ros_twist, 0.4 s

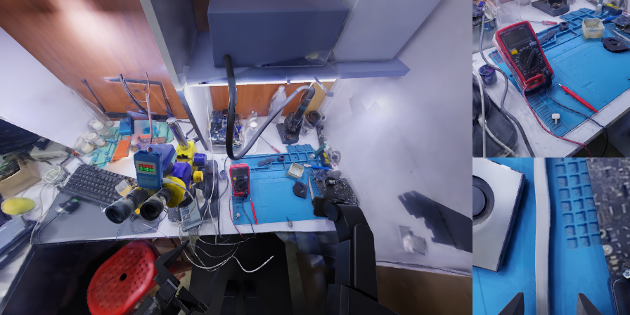R 382 -302 31, 43 -1 -90, -4 -100 0, 30. L 192 112 202, 80 -50 -32, -53 -85 0, 100. Base. Camera 219 22 654, 51 2 -86, 3 -100 0

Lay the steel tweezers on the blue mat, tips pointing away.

right_twist: {linear: {x: -0.010, y: 0.006, z: -0.025}, angular: {x: 0.01, y: 0.01, z: -0.03}}
right_gripper: {position: 0.030}
left_twist: {linear: {x: 0.000, y: 0.000, z: 0.000}, angular: {x: 0.00, y: 0.00, z: 0.00}}
left_gripper: {position: 0.099}
cmd_vel: {linear: {x: 0.000, y: 0.000}, angular: {z: 0.000}}
